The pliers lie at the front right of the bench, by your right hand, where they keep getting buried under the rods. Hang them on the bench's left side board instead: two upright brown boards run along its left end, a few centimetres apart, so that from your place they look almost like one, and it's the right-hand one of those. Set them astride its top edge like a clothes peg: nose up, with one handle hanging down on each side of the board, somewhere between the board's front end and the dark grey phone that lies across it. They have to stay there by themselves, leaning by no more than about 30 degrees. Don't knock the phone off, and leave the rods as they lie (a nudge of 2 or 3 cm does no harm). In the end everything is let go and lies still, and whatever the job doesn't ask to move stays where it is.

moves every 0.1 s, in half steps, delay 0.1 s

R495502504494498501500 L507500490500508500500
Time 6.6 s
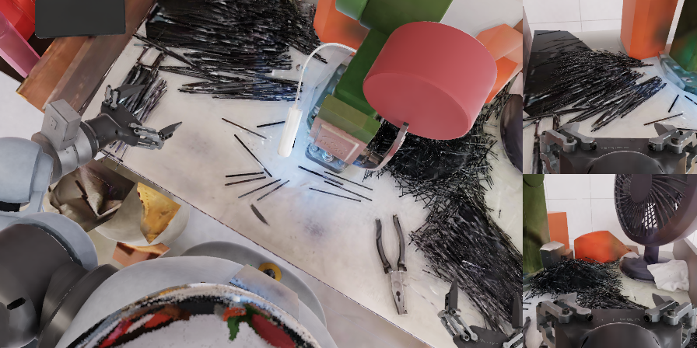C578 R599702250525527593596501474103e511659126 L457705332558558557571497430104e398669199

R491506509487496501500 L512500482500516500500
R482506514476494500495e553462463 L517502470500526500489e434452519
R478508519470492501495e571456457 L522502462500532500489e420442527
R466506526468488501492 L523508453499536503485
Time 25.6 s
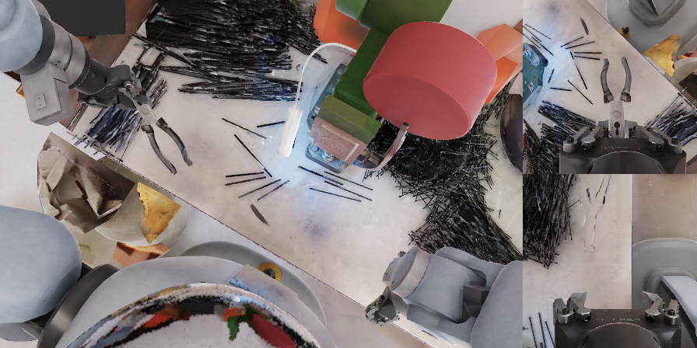C578 R553708245499600500448500414078e586550227 L452684321529595507407530477023e359598260

L465456529527518506490e501478438
L453450532530518508490
L457450530532520508490
L459450531532520508490
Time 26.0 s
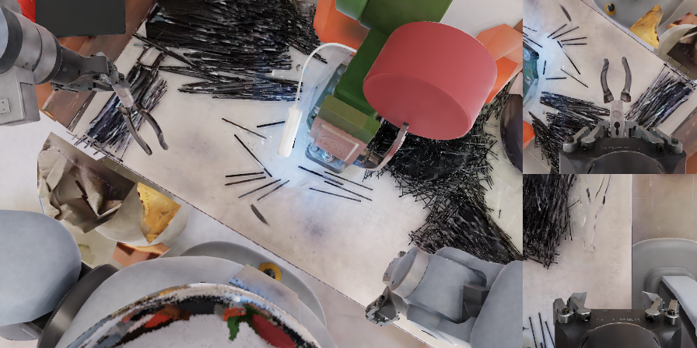C578 R553708245499600500448500414078e586550227 L444675326526594521404528496023e359595249

L458452530529518507490
L457454530531520506490e526450412
L453456532531520506490e555384403
L443466525529520511490
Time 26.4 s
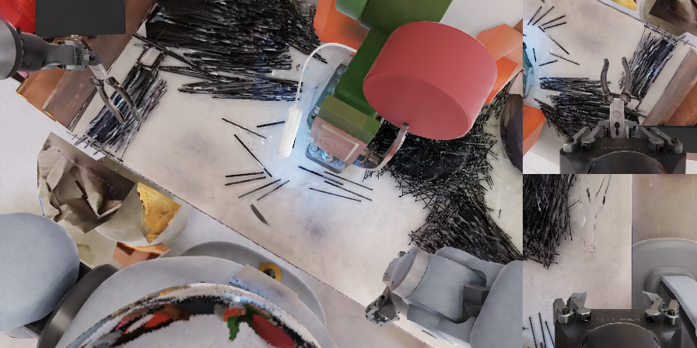C578 R553708245499600500448500414078e586550227 L436666333527588539404522517023e361593233

L440468527529518511490
L440474532527516507490e519506441
L445480534524514505490e514510454
L456486529519510503490
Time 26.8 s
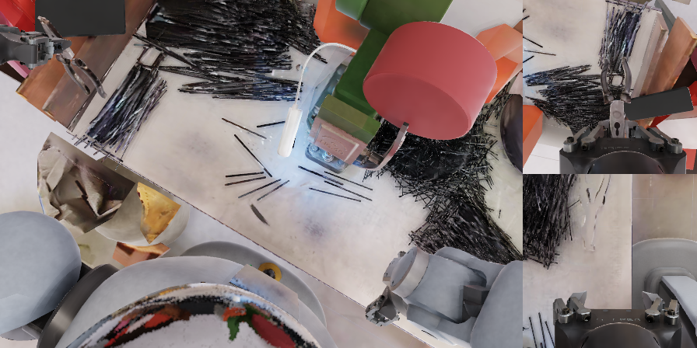C578 R553708245499600500448500414078e586550227 L425661338527581551407510535023e368584218

L462490523516506502490
L468494521513506501490e519470485
L471494518512504501490e527444492
L468502512506502504490
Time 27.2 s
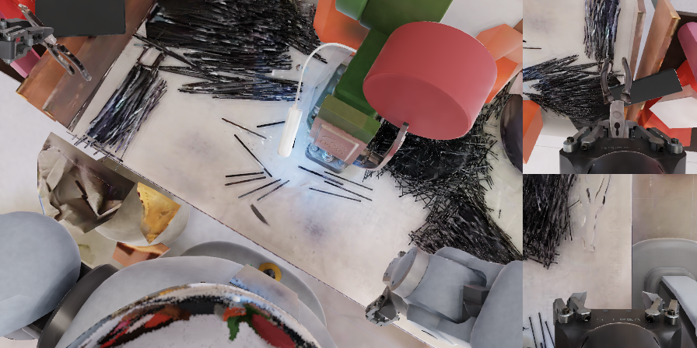C578 R553708245499600500448500414078e586550227 L419659343530576558409504542023e370584214

L476500511505502502490
L481498511507502501490e520462504
L485496511506502499490e522454505
L481502506503502501490
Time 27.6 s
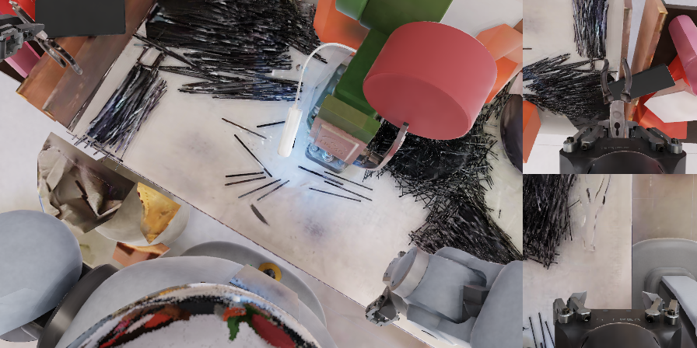C578 R553708245499600500448500414078e586550227 L416659344531574560410502544023e373578214

L481498511505502502490
L483496510505500502490
L490494507e506490499
L494494507e506490499
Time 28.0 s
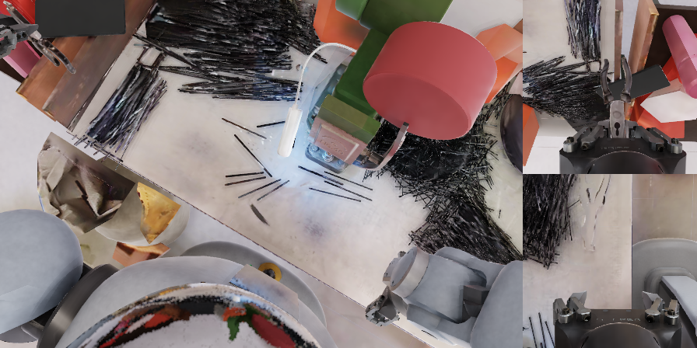C578 R553708245499600500448500414078e586550227 L413660345531573561411500546023e374575215

L494496505
L495494504
L497494503
L495494504
L498496505
L498496505
L497496503
L497494503
L497494503
L497496503
L497496503
L497496503
L497496503
L497496503
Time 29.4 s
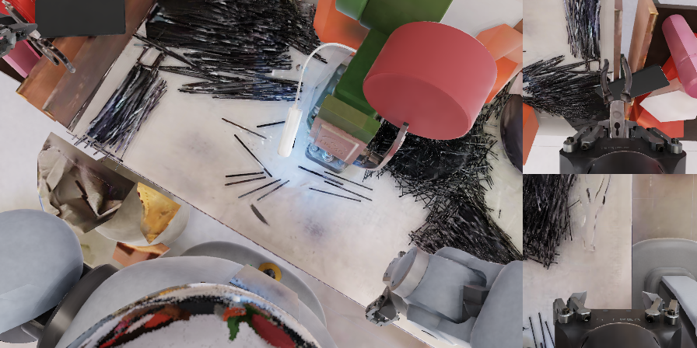C578 R553708245499600500448500414078e586550227 L413660345531573561411500545023e375574215

L497496503
L497498503
L497498503
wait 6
L500510500
L498520501501500497490
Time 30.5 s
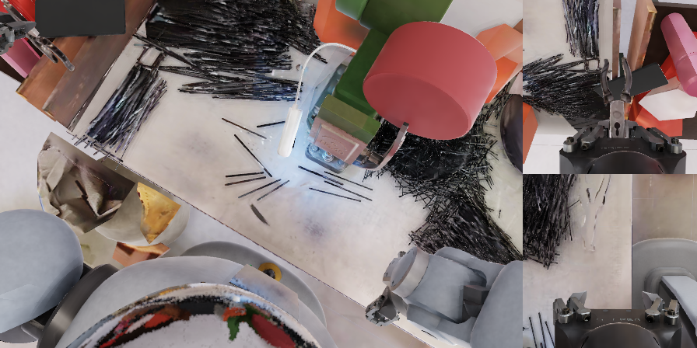C578 R553708245499600500448500414078e586550227 L412659346530573562411499545023e375574216

L499544498
L499558498
L501570497
L503570497e485500540
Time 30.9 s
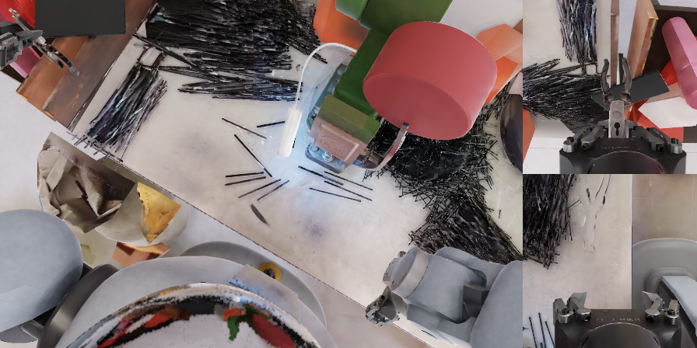C578 R553708245499600500448500414078e586550227 L411669346531572562411499545023e372576219

L505550496e491494533
L501546493
L499542498
L500542496
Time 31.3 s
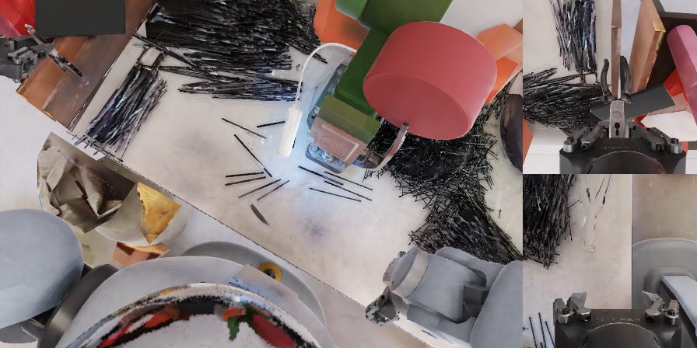C578 R553708245499600500448500414078e586550227 L412680346531572562411500545023e369576225

L499532498
L502518499
L502514499e498496514
L502516499e498496514
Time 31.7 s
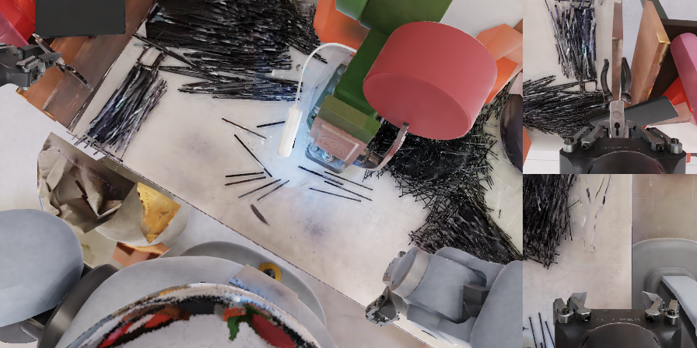C578 R553708245499600500448500414078e586550227 L412684346531572562411500545023e368577228

L500520496
L498516496
L499514498
L499516498
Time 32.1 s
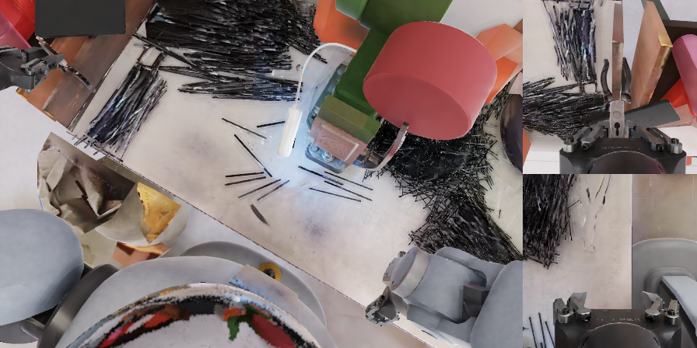C578 R553708245499600500448500414078e586550227 L412687346531572562411500545023e367577230

L501514497
L501510497
L501504497
hold
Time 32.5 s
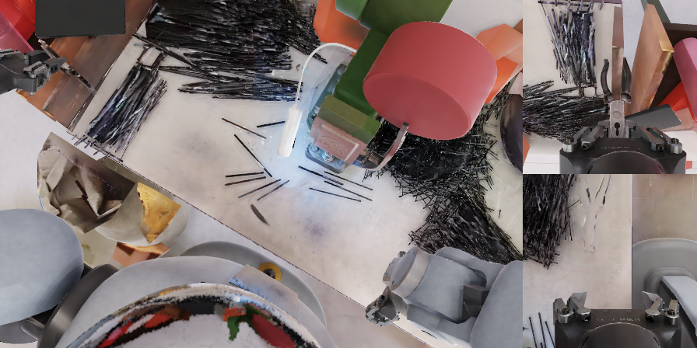C578 R553708245499600500448500414078e586550227 L412689346531572562411500545023e367578232

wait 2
L500502500500502500524
L500500500500502500524
L500500500497500499521
L502502499497500499507
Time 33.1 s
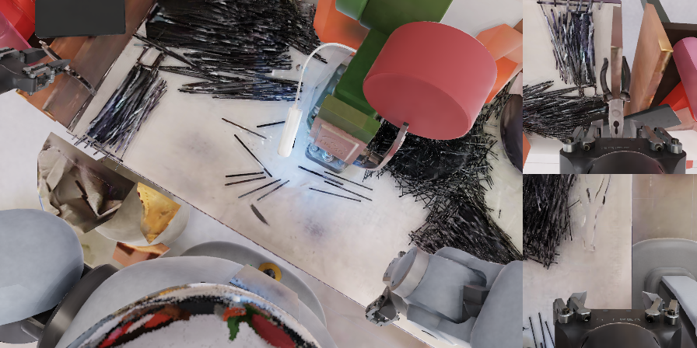C578 R553708245499600500448500414078e586550227 L412689346532572562411500546042e367578232

hold
L501504497
L500504496
L498492490
L495478485
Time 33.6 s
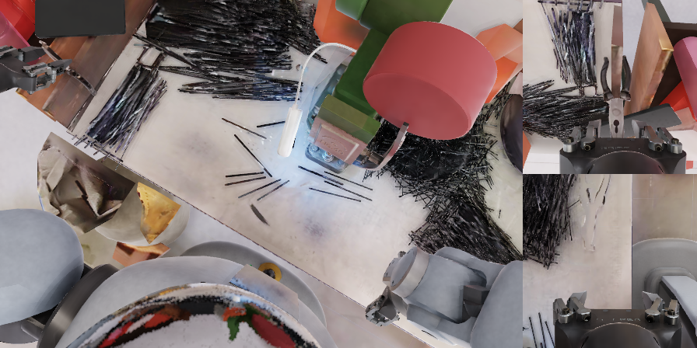C578 R553708245499600500448500414078e586550227 L412689346532572561411501546045e367578231

L489456474
L486442465
L482430460
L483424457e569440438
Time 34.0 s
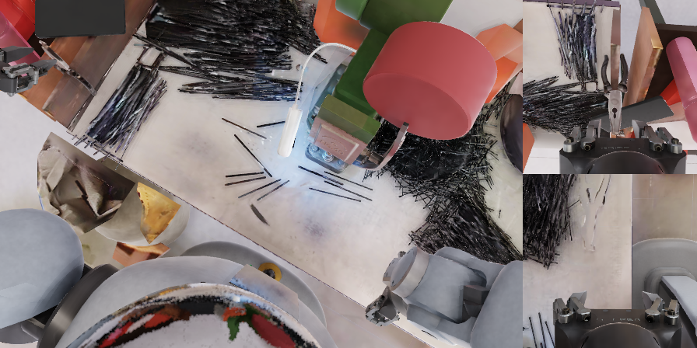C578 R553708245499600500448500414078e586550227 L408677340532572561411501545045e374572221

L490456474e547456468
L498490490
L506504495
L505504496
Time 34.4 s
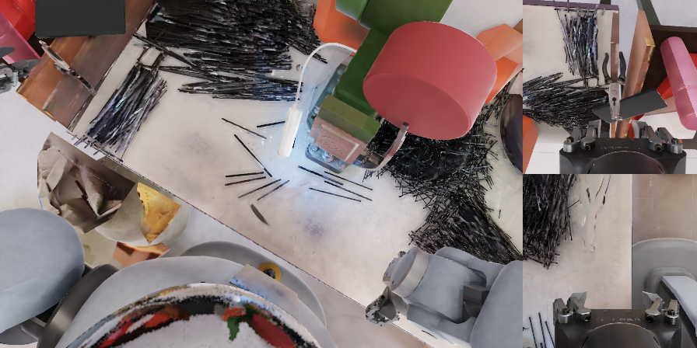C578 R553708245499600500448500414078e586550227 L407671337532572562411501545045e380566215

L503502497
L503502497
L503502497
L503502497
L503502497
L503502497
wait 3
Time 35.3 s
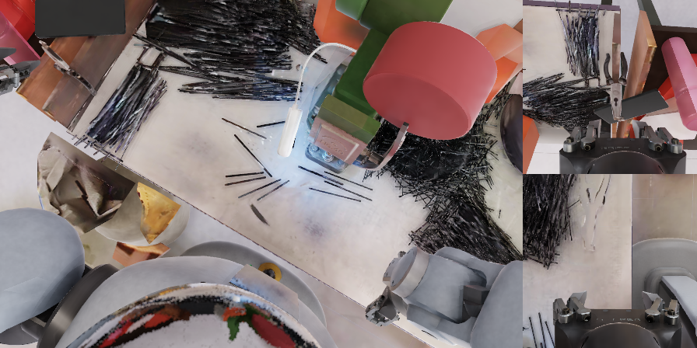C578 R553708245499600500448500414078e586550227 L407671336532572561411501546045e380566215

hold
hold
hold
hold
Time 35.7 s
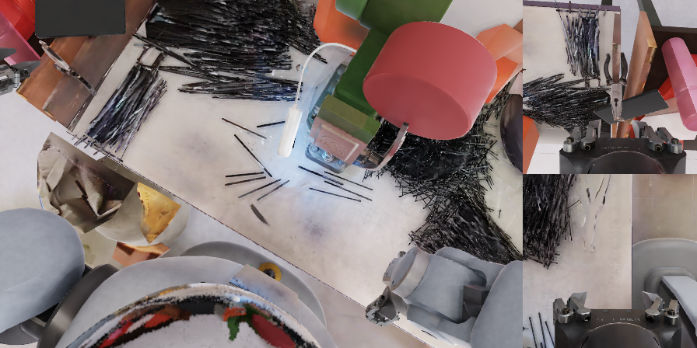C578 R553708245499600500448500414078e586550227 L407671336532572561411501546045e380566215

hold
hold
hold
hold
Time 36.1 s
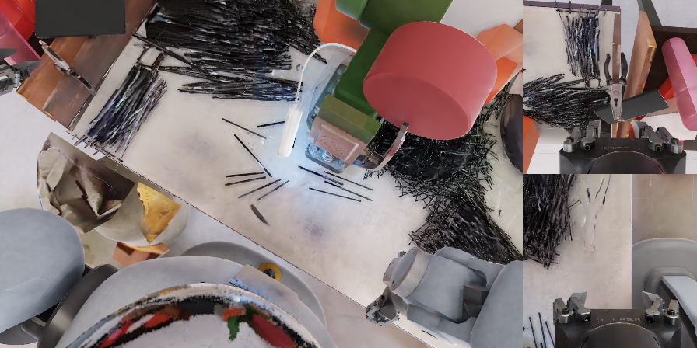C578 R553708245499600500448500414078e586550227 L407671336532572561411501546045e380566215

hold
hold
hold
hold
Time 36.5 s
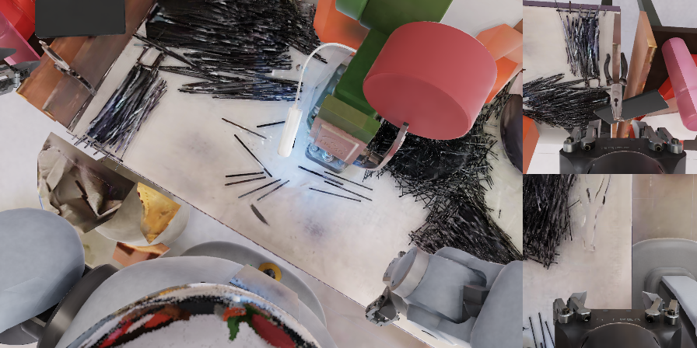C578 R553708245499600500448500414078e586550227 L407671336532572561411501546045e380566215

done
